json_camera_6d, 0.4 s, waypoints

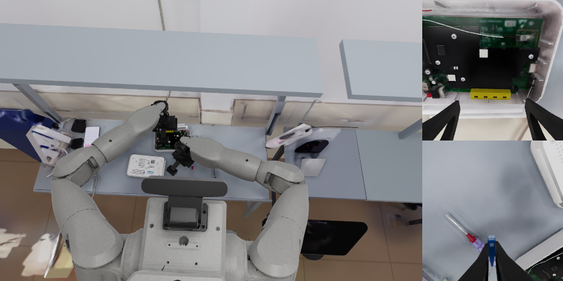R -126 109 1370, -8 44 90, -79 -58 21, 8. L -225 -54 1440, -2 39 92, -100 3 -4, 73. Camera 1372, 2 -38 -92
{"right": {"position": [-0.126, 0.109, 1.370], "rotation": [-0.606, 0.692, -0.393, -0.791, -0.575, 0.207], "gripper": 0.008}, "left": {"position": [-0.225, -0.054, 1.440], "rotation": [0.040, 0.922, -0.386, -0.999, 0.028, -0.035], "gripper": 0.073}}

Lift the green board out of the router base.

{"right": {"position": [-0.126, 0.111, 1.370], "rotation": [-0.608, 0.691, -0.392, -0.791, -0.573, 0.217], "gripper": 0.000}, "left": {"position": [-0.226, -0.055, 1.440], "rotation": [0.046, 0.922, -0.384, -0.999, 0.037, -0.030], "gripper": 0.074}}
